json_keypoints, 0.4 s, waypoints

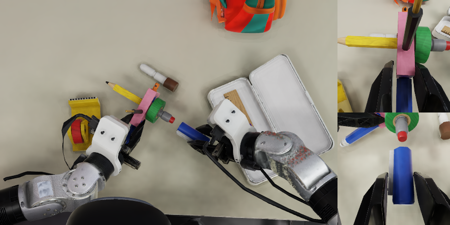R 261 -81 71, 26 79 -56, 86 -46 -24, 26. L 285 30 72, 81 -45 -38, -47 -88 4, 17. Camera 60 -42 913, 28 2 -96, 6 -100 0
{"right": {"points": [229.2, -175.5, 137.9, 241.5, -70.7, 76.4, 280.4, -91.6, 65.4]}, "left": {"points": [188.1, 84.4, 116.6, 276.5, 13.9, 72.3, 293.9, 46.4, 70.7]}}

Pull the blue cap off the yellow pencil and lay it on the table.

{"right": {"points": [262.2, -148.4, 119.8, 262.9, -47.1, 54.7, 282.3, -50.9, 52.0]}, "left": {"points": [251.0, 125.3, 194.3, 322.8, 49.2, 134.6, 335.8, 64.5, 134.2]}}
